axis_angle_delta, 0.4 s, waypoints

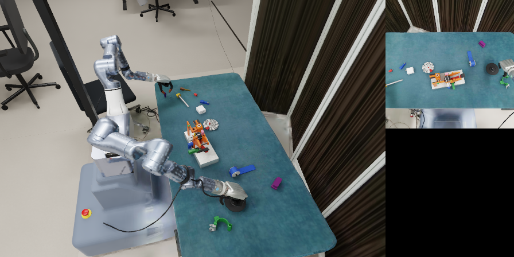R 471 -405 111, -22 15 -96, 97 12 -20, 58, tips -25 89 118, -39 136 135, -34 77 77, -48 82 64, -65 80 58. L 284 477 76, 13 -40 -91, 95 32 0, 28, tips -5 99 116, 12 119 146, 13 82 71, 32 78 72, 49 80 66. Camera 225 -829 1142, 12 65 -75, 98 -19 -1

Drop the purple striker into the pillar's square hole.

right position: 0.0 0.0 0.0; rotation: -0.59 0.67 0.45 0.1; gripper: 6.3; thumb: 0.0 0.0 0.0; index: 0.0 -0.1 0.0; middle: 0.0 0.0 0.0
left position: -1.4 4.1 -1.0; rotation: 0.91 0.38 0.18 1.7; gripper: 3.4; thumb: 0.0 0.0 0.0; index: 0.0 -0.1 0.0
